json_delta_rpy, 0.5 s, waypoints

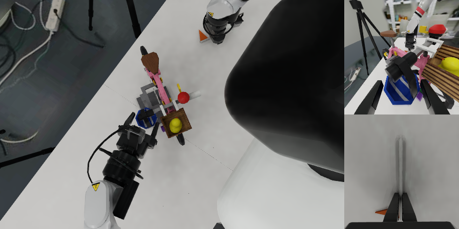R 321 -411 13, -3 0 -100, -86 51 3, 6. L 309 85 235, 20 -96 -20, -98 -21 1, 73. Camera 187 109 928, 9 -13 -99, -82 -57 0

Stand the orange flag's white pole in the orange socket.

{"right": {"position": {"x": 10.1, "y": 31.8, "z": 54.2}, "rotation": {"roll": 7.5, "pitch": -6.8, "yaw": -2.9}, "grip": 0.00}, "left": {"position": {"x": -7.2, "y": 30.9, "z": 6.0}, "grip": 0.86}}
